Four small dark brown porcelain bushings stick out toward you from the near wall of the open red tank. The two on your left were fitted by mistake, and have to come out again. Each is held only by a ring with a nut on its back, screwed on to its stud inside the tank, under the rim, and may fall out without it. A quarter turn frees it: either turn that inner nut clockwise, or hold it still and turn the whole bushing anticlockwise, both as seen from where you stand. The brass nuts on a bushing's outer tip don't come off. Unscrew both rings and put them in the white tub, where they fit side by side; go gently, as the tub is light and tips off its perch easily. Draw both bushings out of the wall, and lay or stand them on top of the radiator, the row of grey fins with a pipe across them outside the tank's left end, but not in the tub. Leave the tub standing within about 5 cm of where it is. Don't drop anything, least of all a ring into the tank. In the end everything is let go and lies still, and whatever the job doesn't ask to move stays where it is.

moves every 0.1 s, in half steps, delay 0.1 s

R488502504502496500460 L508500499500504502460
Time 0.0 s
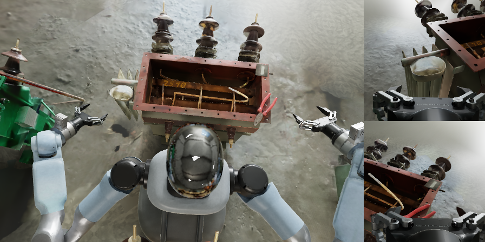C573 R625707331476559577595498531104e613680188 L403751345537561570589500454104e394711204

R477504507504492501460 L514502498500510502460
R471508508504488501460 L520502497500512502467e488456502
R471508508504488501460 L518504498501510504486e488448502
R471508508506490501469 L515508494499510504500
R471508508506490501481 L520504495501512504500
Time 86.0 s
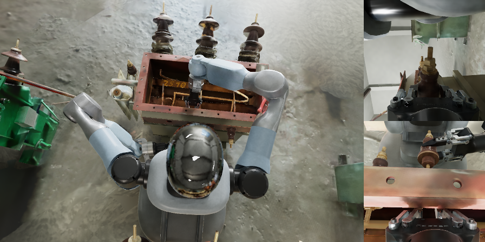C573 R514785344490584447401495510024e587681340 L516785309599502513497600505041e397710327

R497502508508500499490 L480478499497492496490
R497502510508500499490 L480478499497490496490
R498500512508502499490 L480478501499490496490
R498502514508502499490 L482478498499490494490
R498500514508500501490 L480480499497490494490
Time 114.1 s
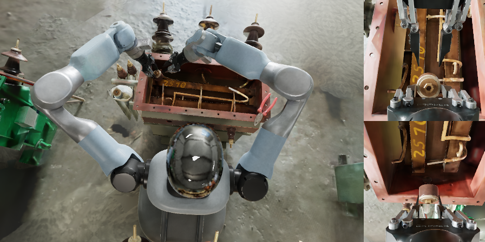C573 R478737390435576505491499400032e592656329 L470750390537593496492499400049e399655318

R518486498 L473492492503502504490
R516488500 L472492490501502504490
R514490500 L477494493
R514492500 L477494493503502504490
R514494500 L475496491
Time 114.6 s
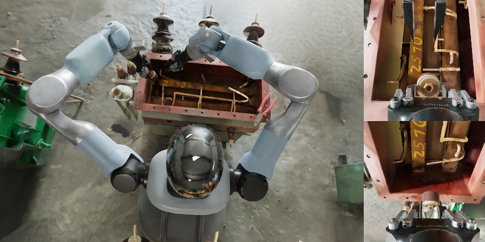C573 R481733390435575505491499400032e594654327 L463749389533594497491500400049e397655314

R512494498 L474494489501502504490
R512496498 L472494490
R512496498e499486492 L475494491501500504490
R512496498e499484490 L475494491
R512496498 L474496489501502504490
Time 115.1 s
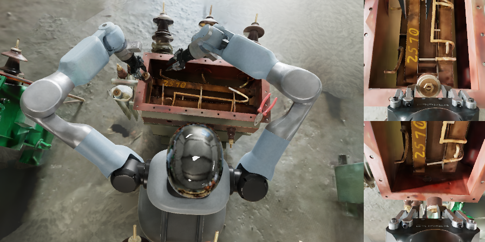C573 R483730390435576505491499400032e596652325 L456748386530595497490500400049e394654310

R508498499 L479496493e498488486
R508498499 L481496492e500486486
R508498499 L477496491503500504490
R508498501 L474498489
R508500499 L474498489501502504490
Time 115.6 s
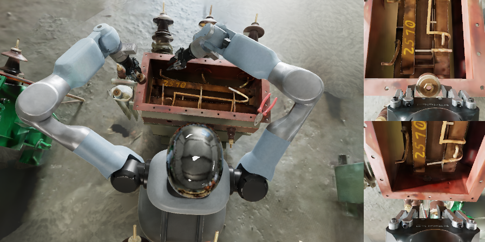C573 R484729390435576505491499400032e596651324 L449748384528596497489500401049e393652307

R510500501 L472498490
R510500501 L475498491501502504490
R510500501 L473498492
R508500501 L481498490
R508502501e495488495 L479502493501500504490e502484486
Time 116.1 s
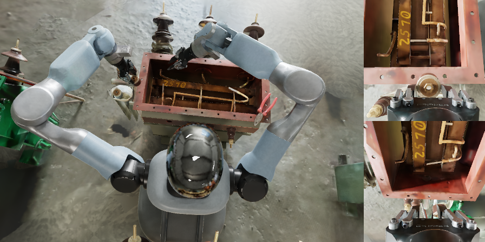C573 R485727390434575505491499400032e596650323 L443749382525597497488500401049e390653303

R508504501e495488495 L477504491e504482487
R506502499 L474504489501502504490
R504502497 L474504489503502504490
R504502497 L476506489
R504502497 L477506491501502504490
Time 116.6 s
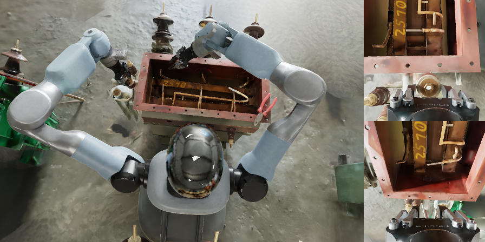C573 R486727390435576505491499400032e596649322 L436750379521598497487500401049e389651300

R504502499 L475506491e503488490
R504502499 L485502492e507484491
L487504494501500504490
L487508494501502506490
L485510494
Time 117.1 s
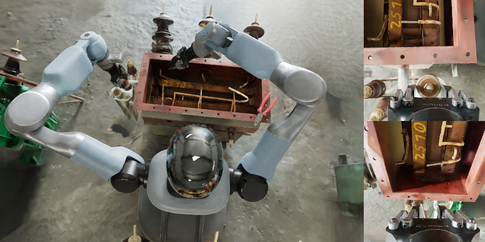C573 R486727390435576505491499400032e596648322 L431753377519598497487499401049e389650298

L487508496503502504490
L487508496
L489508495500500502490
L490506497e508488499
L492506497500500502490e510486499
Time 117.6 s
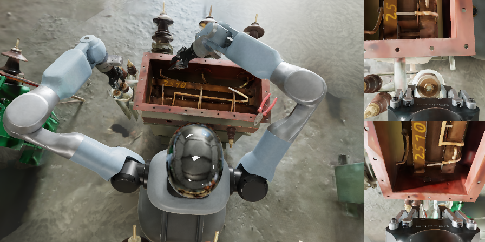C573 R486727390435576505491499400032e596648322 L427755375516599497486499401049e388650297

L492504497501502504490
L494502497
L498504500
L500506502
L502508500
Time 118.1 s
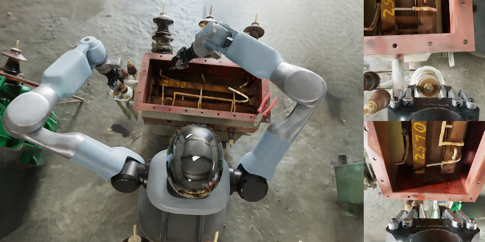C573 R486727390435576505491499400032e596648322 L426757375514599497485499401049e389649297

L502510498
L500510500
L500510500
L500510500
L500510500e506494503
